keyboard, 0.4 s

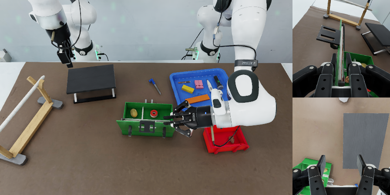R -305 548 594, 2 100 -2, -18 3 98, 60. L 83 632 364, -91 40 11, 2 -23 97, 20. Camera 847, 1 80 60, 100 -1 0

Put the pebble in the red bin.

L> d3 r2 s1
